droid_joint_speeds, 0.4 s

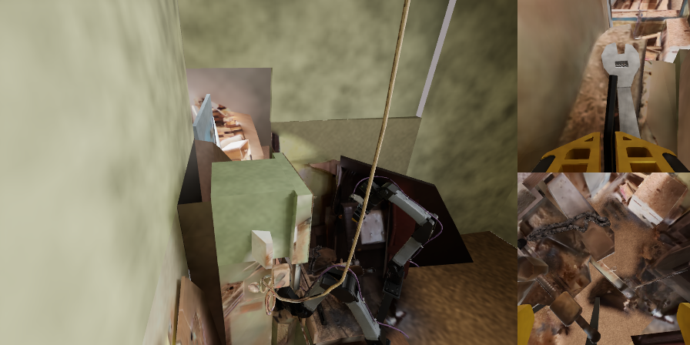R joints -12 76 99 -83 -6 -12, 274 -270 382, 50 0 -86, 2 -100 1, 93. L joints 9 125 55 31 30 29, 486 220 54, 74 -39 -55, -52 -85 -10, 5. Camera 82 961 1201, 52 -73 -44, -81 -58 0

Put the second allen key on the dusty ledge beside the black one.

[0.00, 0.00, 0.00, 0.00, 0.00, 0.00, 0.00, 0.01, 0.00, -0.02, 0.02, 0.08, 0.06, 1.00]
